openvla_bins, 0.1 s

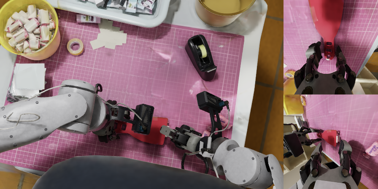R 74 94 996, -62 -25 74, 70 26 67, 55. L -63 82 1034, 31 22 93, -17 97 -18, 45. Camera 1052, 0 -18 -98

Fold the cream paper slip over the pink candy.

134 128 123 128 133 128 119 128 128 128 128 128 128 113
